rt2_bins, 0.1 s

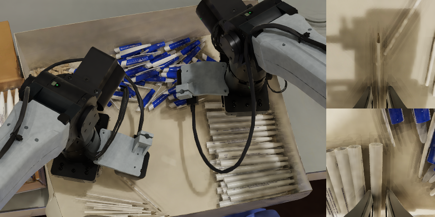R 361 -200 9, -7 1 -100, 98 -16 -7, 16. L 313 52 9, -9 -2 -100, -92 37 7, 17. Camera 122 -28 856, 29 -6 -96, -20 -98 0

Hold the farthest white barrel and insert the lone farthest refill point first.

0 128 128 128 128 128 128 255 128 128 128 128 128 128 255
